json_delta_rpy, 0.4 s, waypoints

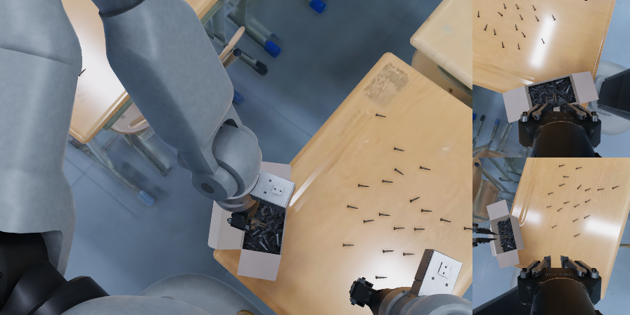R 278 -98 144, 12 21 -97, 29 -94 -17, 20. L 270 107 80, 6 -21 -98, -95 -30 0, 13. Camera 107 20 1029, 23 20 -95, 65 -76 0

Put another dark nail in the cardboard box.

{"right": {"position": {"x": -0.2, "y": 0.2, "z": 0.0}}, "left": {"position": {"x": 41.2, "y": 158.1, "z": 20.6}, "rotation": {"roll": 4.6, "pitch": 1.7, "yaw": 1.9}, "grip": 0.14}}
